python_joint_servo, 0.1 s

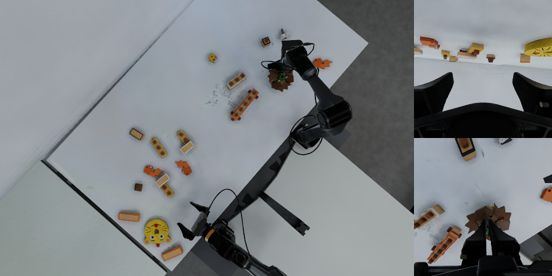R joints -25 90 -66 0 66 23, 276 -420 90, 0 0 -100, -71 -71 0, 6. L joints 4 3 0 5 25 -10, 170 319 91, 88 12 -46, -18 98 -7, 100. Camera 284 52 1340, 3 -3 -100, -75 -66 0
right.servo_j([-0.433, 1.570, -1.159, -0.003, 1.152, 0.396])
right.gripper.move(0.006)
left.servo_j([0.068, 0.057, 0.008, 0.089, 0.439, -0.178])
left.gripper.move(0.100)

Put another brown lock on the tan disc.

right.servo_j([-0.433, 1.578, -1.160, -0.004, 1.148, 0.397])
right.gripper.move(0.000)
